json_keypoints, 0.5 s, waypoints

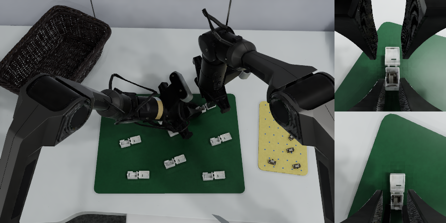R 396 -97 45, 1 0 -100, -92 -40 -1, 27. L 377 -64 18, 32 -75 -58, -92 -39 -1, 15. Camera -120 -2 866, 50 1 -86, 1 -100 -1
{"right": {"points": [394.7, -97.1, 164.6, 417.2, -88.1, 44.8, 374.4, -106.7, 44.4]}, "left": {"points": [338.9, 25.6, 87.7, 361.3, -70.7, 17.5, 393.6, -56.9, 17.7]}}

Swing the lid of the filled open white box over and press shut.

{"right": {"points": [399.4, -112.1, 155.9, 422.1, -103.0, 36.1, 378.9, -121.8, 35.7]}, "left": {"points": [338.9, 25.7, 87.7, 362.8, -70.0, 17.5, 392.1, -57.5, 17.7]}}
